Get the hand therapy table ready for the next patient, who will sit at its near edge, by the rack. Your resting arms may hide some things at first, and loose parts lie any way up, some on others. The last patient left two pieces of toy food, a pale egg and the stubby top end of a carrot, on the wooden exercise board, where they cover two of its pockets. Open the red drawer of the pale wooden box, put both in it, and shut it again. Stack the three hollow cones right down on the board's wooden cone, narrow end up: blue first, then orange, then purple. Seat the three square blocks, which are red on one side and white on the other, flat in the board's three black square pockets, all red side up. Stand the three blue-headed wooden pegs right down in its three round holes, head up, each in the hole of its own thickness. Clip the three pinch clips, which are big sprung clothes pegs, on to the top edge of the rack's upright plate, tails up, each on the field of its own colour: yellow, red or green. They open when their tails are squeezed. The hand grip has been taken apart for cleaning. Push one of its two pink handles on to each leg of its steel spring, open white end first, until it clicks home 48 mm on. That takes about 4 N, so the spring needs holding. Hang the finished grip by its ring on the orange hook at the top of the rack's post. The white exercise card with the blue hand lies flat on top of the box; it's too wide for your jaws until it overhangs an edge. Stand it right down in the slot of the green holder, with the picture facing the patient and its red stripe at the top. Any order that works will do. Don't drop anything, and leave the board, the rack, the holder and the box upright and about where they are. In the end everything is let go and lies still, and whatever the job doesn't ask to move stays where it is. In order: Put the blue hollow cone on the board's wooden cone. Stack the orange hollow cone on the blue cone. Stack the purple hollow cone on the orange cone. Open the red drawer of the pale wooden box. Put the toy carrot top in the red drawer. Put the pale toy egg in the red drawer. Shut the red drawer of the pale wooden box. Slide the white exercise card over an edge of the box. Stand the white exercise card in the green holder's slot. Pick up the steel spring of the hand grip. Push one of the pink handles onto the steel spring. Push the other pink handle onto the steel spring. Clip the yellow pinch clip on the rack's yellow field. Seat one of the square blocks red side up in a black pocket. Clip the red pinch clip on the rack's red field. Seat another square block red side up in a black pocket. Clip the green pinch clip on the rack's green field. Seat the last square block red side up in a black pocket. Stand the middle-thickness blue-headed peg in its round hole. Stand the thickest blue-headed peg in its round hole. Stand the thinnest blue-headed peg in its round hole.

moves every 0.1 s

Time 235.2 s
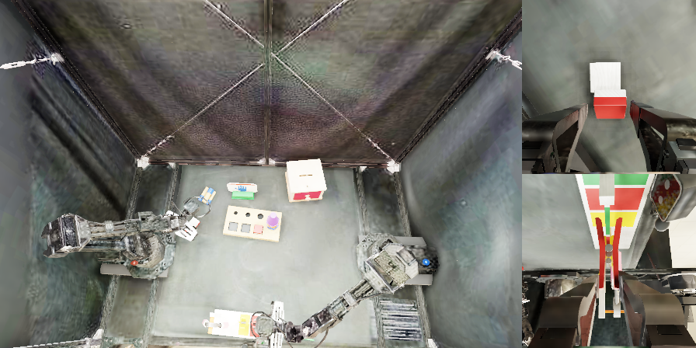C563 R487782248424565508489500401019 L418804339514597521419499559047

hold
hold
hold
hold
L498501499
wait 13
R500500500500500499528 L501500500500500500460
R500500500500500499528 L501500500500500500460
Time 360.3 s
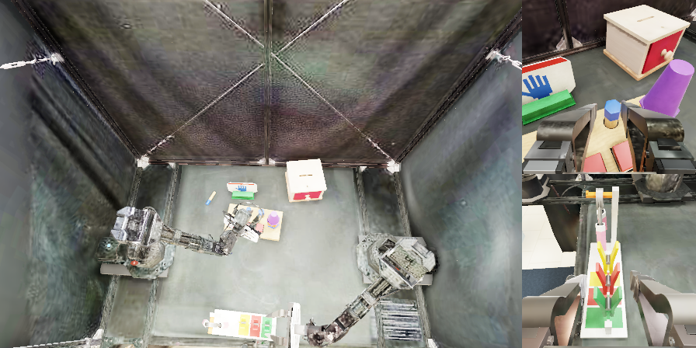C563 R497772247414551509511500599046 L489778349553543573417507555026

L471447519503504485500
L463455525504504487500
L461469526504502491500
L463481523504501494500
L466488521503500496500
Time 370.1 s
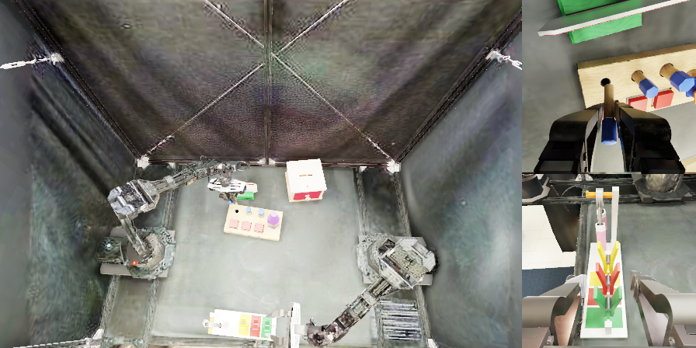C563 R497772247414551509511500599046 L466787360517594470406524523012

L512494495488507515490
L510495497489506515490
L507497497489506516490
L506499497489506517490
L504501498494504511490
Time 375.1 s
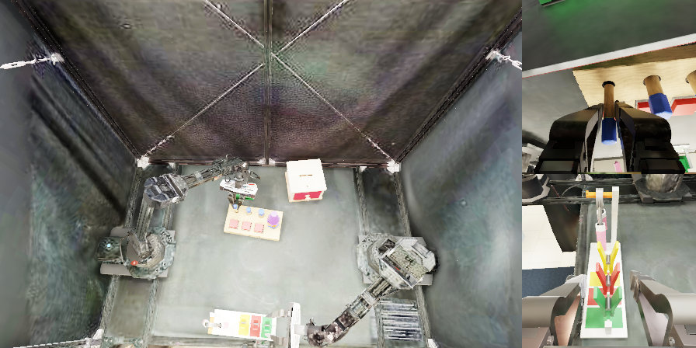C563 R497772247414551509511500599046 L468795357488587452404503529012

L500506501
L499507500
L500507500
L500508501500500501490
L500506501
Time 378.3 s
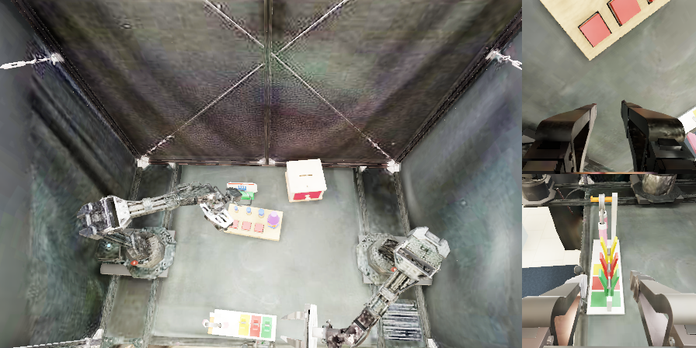C563 R509764246414551509511500599046 L453775329505597477431520570027

L487494476504507494500
L487495475504507494500
L484496471504508494500
L483494465505510492500
L482495463506511491500
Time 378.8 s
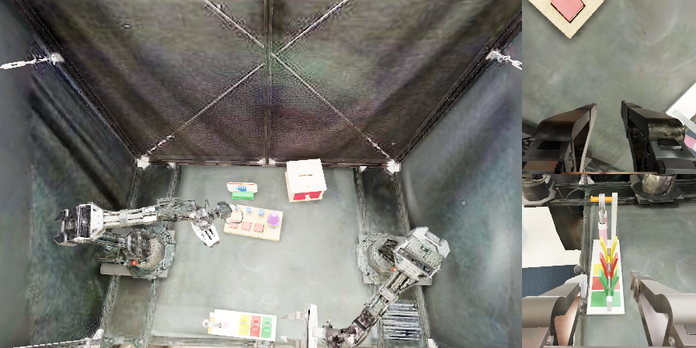C563 R509764246414551509511500599046 L446771316513598483445522580027

L483497466506511491500
L485499470505510493500
L487502476505509493500
L490504482505508493500
L492505485505507494500
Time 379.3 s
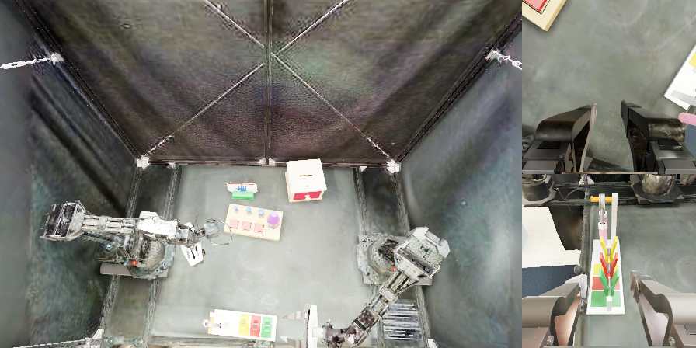C563 R509764246414551509511500599046 L440770304524596488460521589027

L494504487504506496500
L495505491503504498500
L497507494503504498500
L498508496503505496500
L498510496503506496500
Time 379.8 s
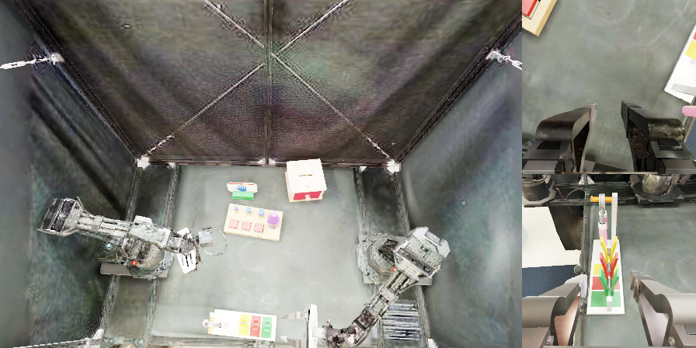C563 R509764246414551509511500599046 L439771301530595490470519593027

L498510495503506496500
L498510495504506496500
L499508497503504498500
L500506499
L500505501
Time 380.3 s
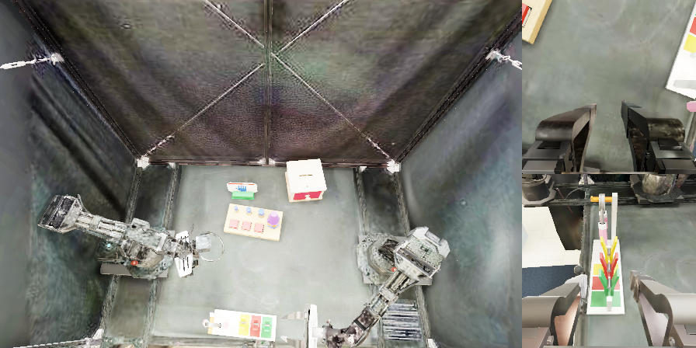C563 R509764246414551509511500599046 L438773299534594491477517596027

L500505501
L500504501
L500504500
L500503500
hold
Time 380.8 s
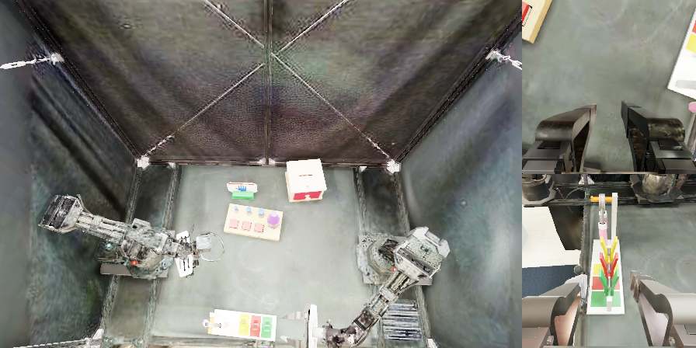C563 R509764246414551509511500599046 L438774299533594492477517596027

hold
hold
hold
hold
hold
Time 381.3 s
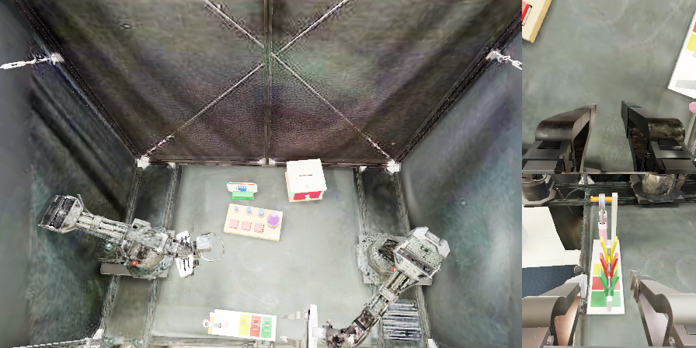C563 R509764246414551509511500599046 L438774299533594492477517596027

hold
hold
hold
hold
hold
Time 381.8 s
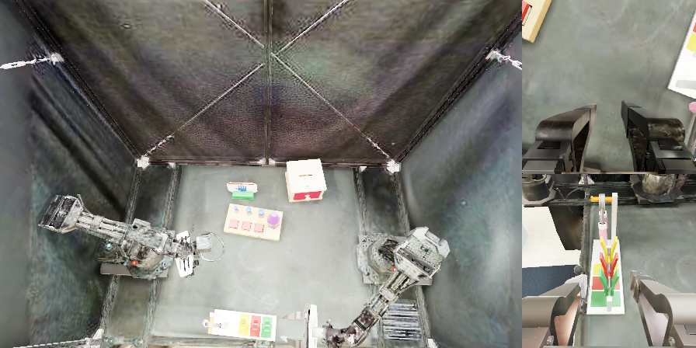C563 R509764246414551509511500599046 L438774299533594492477517596027

hold
hold
hold
hold
hold
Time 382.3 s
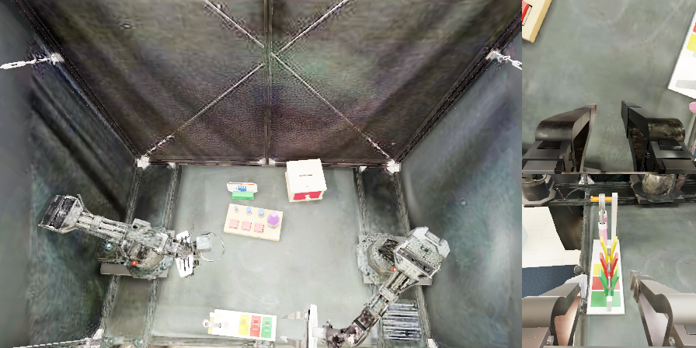C563 R509764246414551509511500599046 L438774299533594492477517596027

done
